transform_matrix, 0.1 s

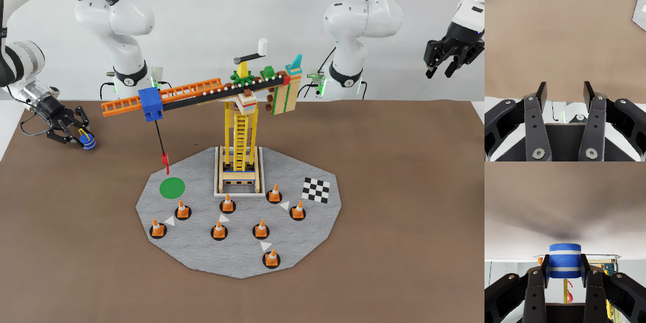R 343 -493 34, 46 73 -51, -84 55 2, 39. L 354 505 316, 0 0 -100, 7 -100 0, 50. Camera 1055 -45 890, -59 4 -81, 3 100 3
right matrix: -0.289 -0.837 0.464 0.343 -0.415 0.546 0.728 -0.493 -0.863 0.018 -0.505 0.034; gripper: 0.039
left matrix: 0.998 0.069 -0.001 0.354 0.069 -0.998 -0.004 0.505 -0.001 0.004 -1.000 0.316; gripper: 0.050

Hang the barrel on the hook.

right matrix: -0.291 -0.871 0.396 0.351 -0.448 0.490 0.747 -0.465 -0.845 0.040 -0.533 0.073; gripper: 0.000
left matrix: 0.998 0.069 0.000 0.354 0.069 -0.998 -0.003 0.505 -0.001 0.003 -1.000 0.316
